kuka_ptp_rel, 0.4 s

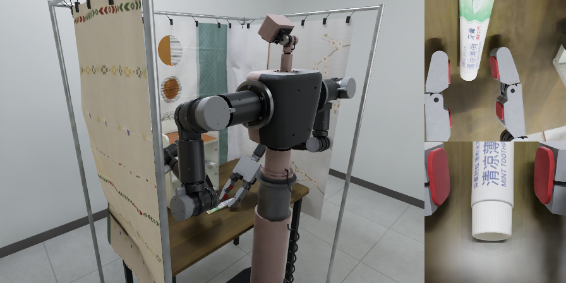R joints -100 97 89 -88 33 75 -92, 285 11 20, 9 64 -76, 99 -14 0, 64. L joints -74 -81 -98 127 -43 -96 85, 295 127 99, 23 -51 -83, 97 2 26, 106. Camera -596 848 805, 72 -60 -34, -64 -77 0

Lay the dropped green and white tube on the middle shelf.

R: PTP_REL {A1 -0.07, A2 0.09, A3 0.18, A4 0.63, A5 0.38, A6 -0.80, A7 -0.31}
R: GRIP(25.1)
